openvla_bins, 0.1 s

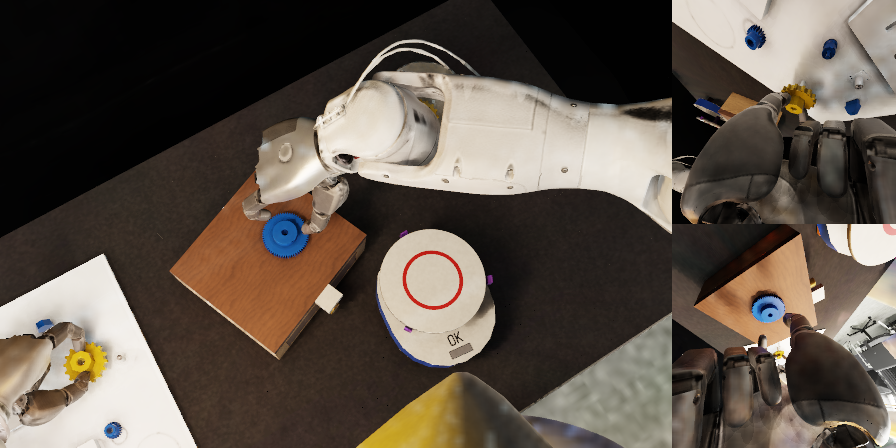R -61 -8 855, -5 45 89, 94 32 -11, 43, tips -47 -67 197, -43 -121 200, -22 -78 99, -2 -81 93, 16 -87 81. L -335 184 884, 31 20 93, -35 -89 31, 24, tips -43 79 189, -42 117 196, -20 79 100, 0 81 94, 18 85 83. Camera 955, 0 -30 -95

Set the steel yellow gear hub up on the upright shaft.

128 128 128 128 128 128 121 128 128 128 128 128 128 128 128 128 128 128 128 128 128 128 128 129 129 125 128 128 0 128 128 128 128 128 128 128 128 128 128 128 128 128 128 128
